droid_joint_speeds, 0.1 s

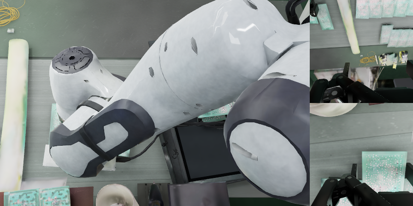R joints 32 33 12 -118 -10 148 52, 412 101 11, -4 0 -100, 7 100 0, 76. L joints -1 -64 11 -160 8 126 2, 350 360 411, 50 0 -87, 1 100 1, 88. Camera -4 18 852, 56 -7 -82, -4 -100 6

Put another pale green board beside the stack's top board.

[0.04, 0.01, -0.03, 0.00, -0.02, 0.00, 0.03, 0.61, 0.00, 0.00, 0.00, 0.00, 0.00, 0.00, 0.00, 0.00]
